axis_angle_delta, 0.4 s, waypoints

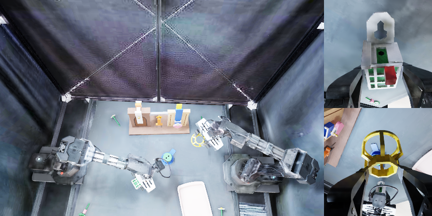R 116 -215 218, 6 27 -96, -77 -60 -22, 43. L -73 78 63, -7 21 -97, -79 -60 -7, 49. Camera -240 -37 1267, 44 1 -90, 4 -100 1

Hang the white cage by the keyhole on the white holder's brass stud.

right position: 0.0 0.0 0.1; rotation: 0.71 -0.67 0.23 0.3; gripper: 0.0
left position: 9.5 0.3 4.0; rotation: -0.19 -0.84 0.50 40.3; gripper: 0.7
